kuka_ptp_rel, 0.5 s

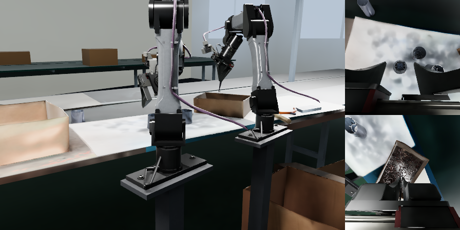R joints -37 111 104 -79 -31 -85, 338 -414 157, 36 38 -85, 75 -66 2, 7. L joints -46 95 55 -2 -31 -25, 347 -16 101, 82 -10 -57, -11 -99 1, 85. Camera -513 713 331, 70 -67 -24, -69 -72 0

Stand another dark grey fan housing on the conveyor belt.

R: PTP_REL {A1 -0.02, A2 -0.21, A3 -0.19, A4 0.19, A5 0.04, A6 0.31}
R: GRIP(3.6)
L: PTP_REL {A1 0.00, A2 -0.01, A3 -0.39, A4 0.68, A5 0.01, A6 -0.07}
L: GRIP(85.3)
